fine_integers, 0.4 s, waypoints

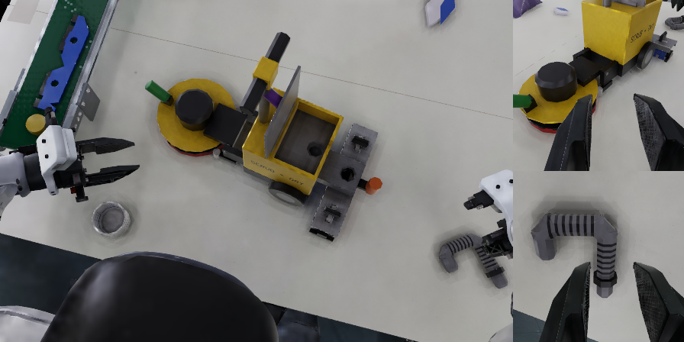R 259 -356 57, 1 -2 -100, 58 -81 2, 30. L 241 185 128, 48 -84 -26, -87 -50 1, 30. Camera 83 -36 761, 27 7 -96, 24 -97 0
25859,-35578,5733,29749,9565,28,2988,24150,18511,12753,18238,-10505,13858,2981

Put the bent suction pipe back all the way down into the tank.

25577,-35744,3090,29608,9526,-197,3096,24133,18504,12740,18254,-10476,13834,3016
